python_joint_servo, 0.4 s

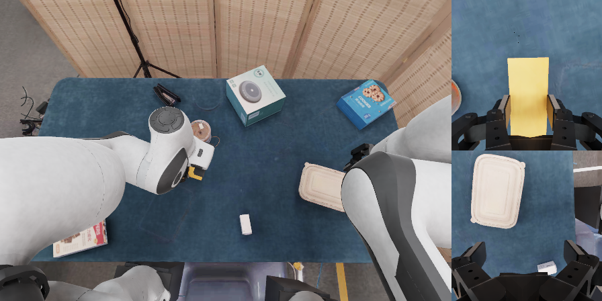R joints -1 -41 1 -154 1 111 44, 320 -246 303, -4 1 -100, -100 -2 4, 85. L joints -4 -1 -8 -158 1 157 41, 378 168 85, -1 1 -100, -99 16 1, 39. Camera 163 17 844, 36 5 -93, 14 -99 0
right.servo_j([-0.012, -0.711, 0.020, -2.693, 0.017, 1.945, 0.766])
right.gripper.move(0.085)
left.servo_j([-0.075, -0.018, -0.140, -2.765, 0.022, 2.740, 0.711])
left.gripper.move(0.039)

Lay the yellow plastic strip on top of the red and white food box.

left.servo_j([-0.024, -0.160, -0.054, -2.882, -0.060, 2.706, 0.834])
left.gripper.move(0.000)
